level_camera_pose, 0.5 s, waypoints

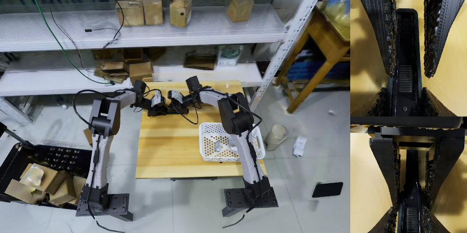R -42 835 604, -83 55 -2, -1 1 100, 26. L -70 861 607, 83 55 0, 0 -1 -100, 34. Camera 876, -1 83 55, 100 2 0
R489709401417555498499501600026 L483715402583555500500499400034

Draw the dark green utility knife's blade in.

R490713401418557499500501600026 L482716402583556499500498400000
